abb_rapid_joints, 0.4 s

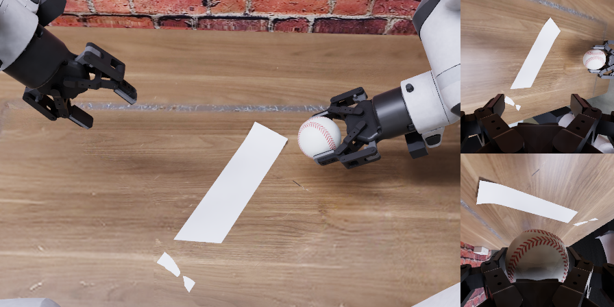R joints 3 5 -19 -146 62 110 -15, 400 -177 153, 1 84 -54, -100 1 0, 71. L joints 13 -27 -9 -152 -43 113 -20, 368 154 274, 0 -57 -82, 3 -82 57, 85. Camera -72 -20 799, 57 0 -82, -1 -100 0
T_ROB_R: MoveAbsJ [3.4,4.9,-19.0,-145.9,61.6,110.0,-15.2], vmax, fine, tool0;
T_ROB_R: g_MoveTo 71.3;
T_ROB_L: MoveAbsJ [13.2,-27.4,-8.5,-151.9,-42.7,113.3,-19.6], vmax, fine, tool0;
T_ROB_L: g_MoveTo 84.9;

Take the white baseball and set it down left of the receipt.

T_ROB_R: MoveAbsJ [5.1,5.9,-15.6,-148.0,73.4,100.4,-18.9], vmax, fine, tool0;
T_ROB_R: g_MoveTo 31.5;
T_ROB_L: MoveAbsJ [9.0,-18.1,-5.3,-152.6,-58.0,114.4,-6.2], vmax, fine, tool0;
